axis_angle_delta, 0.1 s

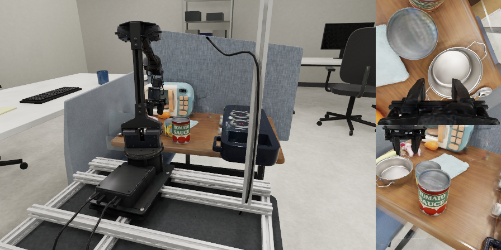R 280 100 82, -12 6 -99, -88 46 13, 37. Camera -478 -279 346, 89 29 -36, 31 -95 -1

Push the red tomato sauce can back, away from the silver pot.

position: 0.1 -0.1 0.9; rotation: -0.35 -0.77 -0.54 1.5; gripper: 3.7
